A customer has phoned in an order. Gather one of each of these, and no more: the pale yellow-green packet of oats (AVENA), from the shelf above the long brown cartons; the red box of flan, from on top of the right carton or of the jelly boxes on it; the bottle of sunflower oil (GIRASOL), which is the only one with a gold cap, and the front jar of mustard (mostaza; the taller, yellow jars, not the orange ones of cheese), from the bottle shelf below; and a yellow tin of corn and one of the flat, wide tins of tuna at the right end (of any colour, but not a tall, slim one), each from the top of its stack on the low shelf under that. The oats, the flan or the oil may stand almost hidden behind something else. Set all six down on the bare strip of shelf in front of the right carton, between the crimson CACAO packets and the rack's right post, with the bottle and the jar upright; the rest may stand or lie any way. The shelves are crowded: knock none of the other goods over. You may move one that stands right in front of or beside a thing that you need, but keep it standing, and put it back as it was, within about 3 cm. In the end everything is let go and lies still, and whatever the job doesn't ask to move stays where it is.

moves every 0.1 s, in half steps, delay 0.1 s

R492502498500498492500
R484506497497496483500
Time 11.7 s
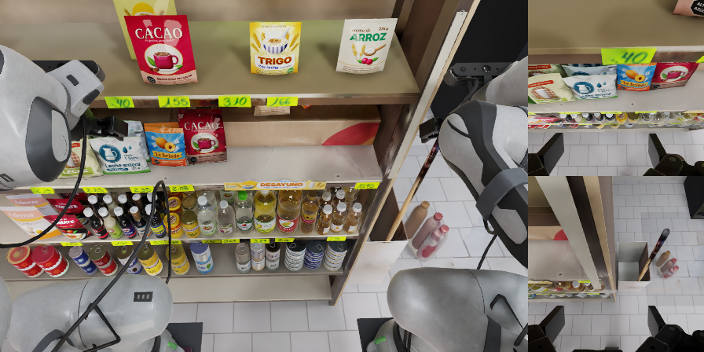C553 R597651387499589546600500501088e581604237 L412647386499587550600501501088e433603235

R471510494494494468500
R461512492493492458500
R455516489490492451500
R454516486491492447500
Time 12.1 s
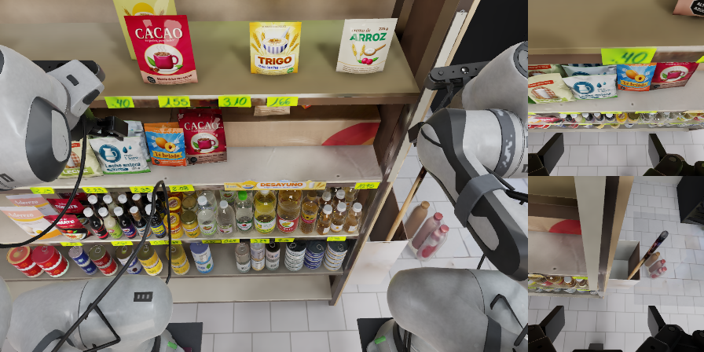C553 R592652387510589544599487505088e579604238 L412647386499587550600501501088e433603235

R454518486489492447500
R456518487489492447500
R457518489491492447500
R458518493491492445500
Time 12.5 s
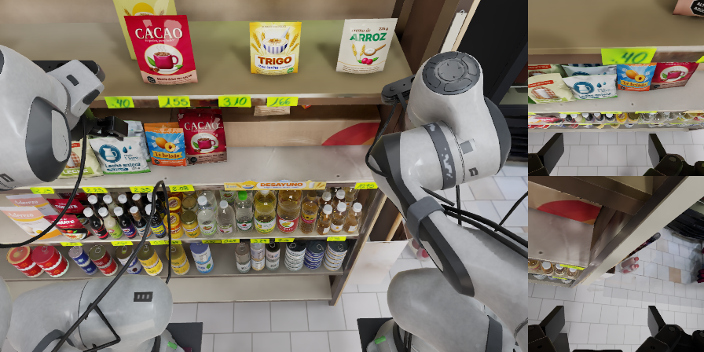C553 R585655386531586541591461512088e575603238 L412647386499587550600501501088e433603235

R460516498491492445500
R459516500493490445500
R458514506493488447500
R459512510493488447500
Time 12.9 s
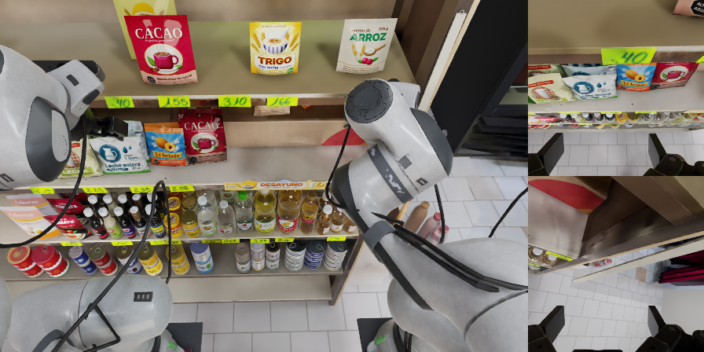C553 R579659385550576541577439520088e571602240 L412647386499587550600501501088e433603235

R460510516495486448500
R463510521495486448500
R466508528495484448500
R469508532495484448500
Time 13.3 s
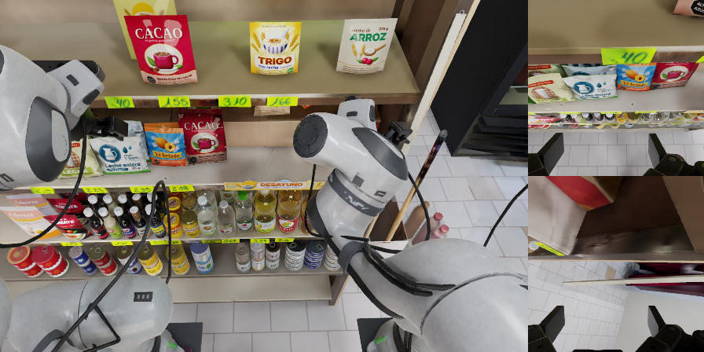C553 R573662386565562544556422528088e567599244 L412647386499587550600501501088e433603235

R469510539497484448500e447466560
R469512541496482450500e447470560
R466514544496480452500
R466514546495478454500
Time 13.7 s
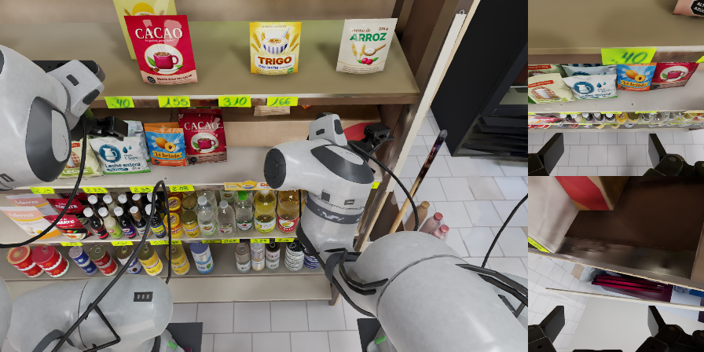C553 R568665391575542551526410536088e559596251 L412647386499587550600501501088e433603235

R464514548495476454500
R463514550495474454500
R463516551495474454500
R463516551495472456500
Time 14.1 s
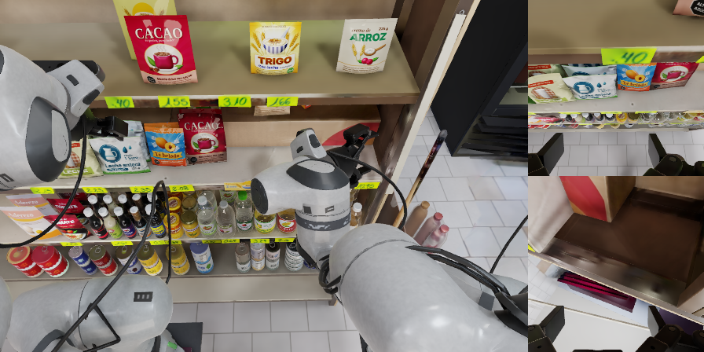C553 R565667395576528558502409541088e553595256 L412647386499587550600501501088e433603235

R462514553495472456500
R462514555494472458500
R461512559494472458500
R459510561494470458500
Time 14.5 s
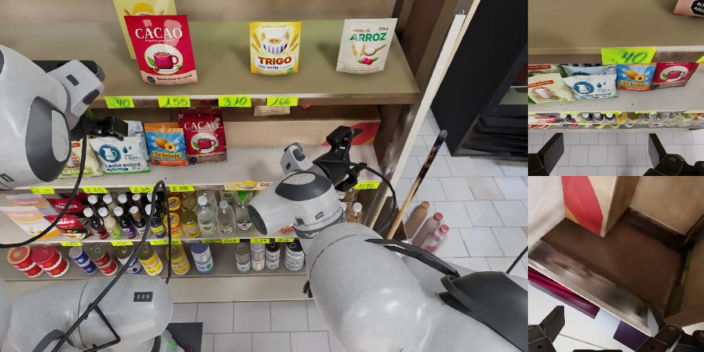C553 R560670402572513568475413543088e545596261 L412647386499587550600501501088e433603235

R460506565493470458500
R459502567493470458500e437532528
R459498571495470456500
R458496573495468456500
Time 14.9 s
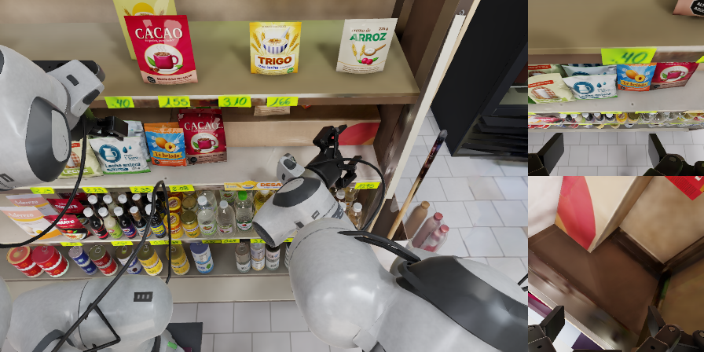C553 R554672411561501579448426542088e536599266 L412647386499587550600501501088e433603235

R458496575497468454460
R460494575497468454460
R460494573497466454462
R460496573497466454472
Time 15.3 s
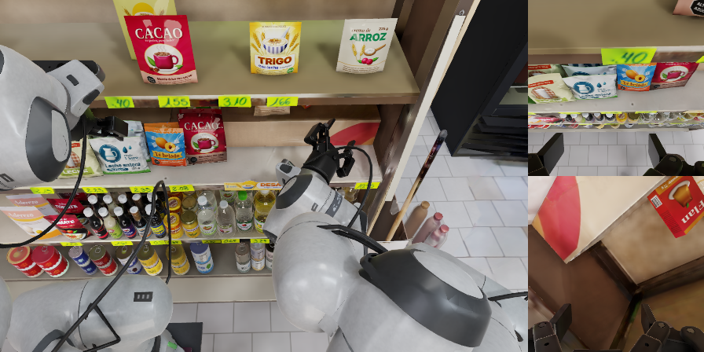C553 R549673421547493588426442535067e528604270 L412647386499587550600501501088e433603235

R461498571499466455482
R461500571499466457491
R459502569499464457500
R462504566499464457500
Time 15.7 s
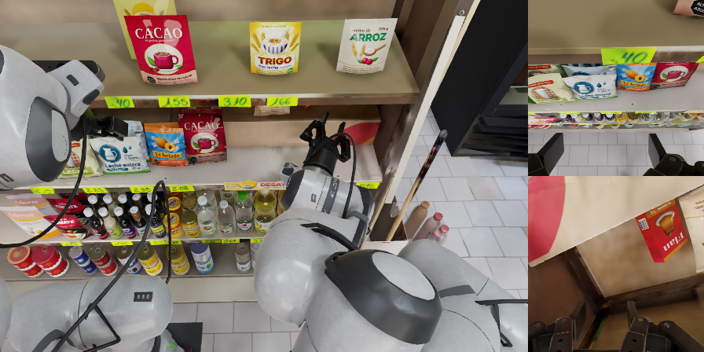C553 R544672430529487595410462522048e521610274 L412647386499587550600501501088e433603235

R463506562500466459500
R466508556500468461500
R470504545502474470500
R473502539503476474500
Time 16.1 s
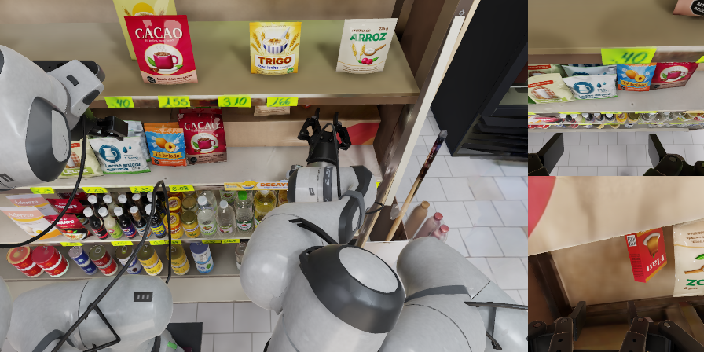C553 R541674437511485598402481508048e516616278 L412647386499587550600501501088e433603235

R475500534504478480500
R475502532504478482500
R479502530503480484500
R483502525502484488500
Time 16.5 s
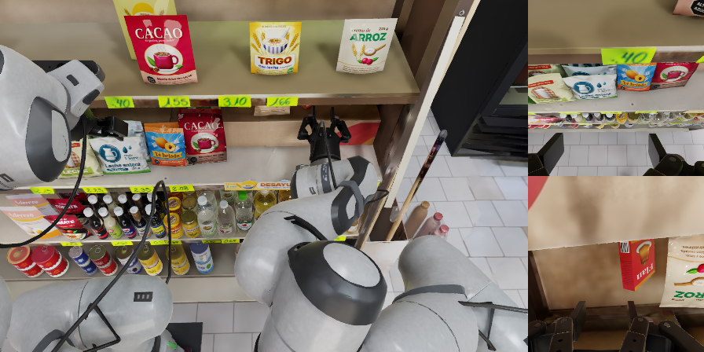C553 R538674440502485599400490501048e514618281 L412647386499587550600501501088e433603235

R483502525502486488500
R480502527503484486500
R483502525502484488500
R487502522502488492500
